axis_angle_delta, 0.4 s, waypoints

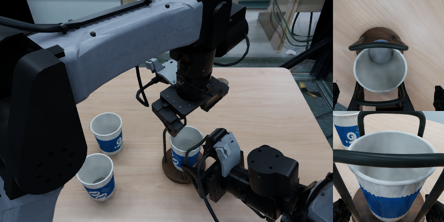R 279 24 67, 68 67 -30, 70 -71 1, 71. L 311 46 164, 13 1 -99, 66 -74 8, 93. Camera -55 86 554, 70 1 -71, 1 -100 0

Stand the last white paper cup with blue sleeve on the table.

right rotation: 0.73 -0.07 -0.68 0.1; gripper: 5.5
left position: -0.4 -0.1 -0.7; rotation: 0.33 0.92 0.21 2.7; gripper: 9.4
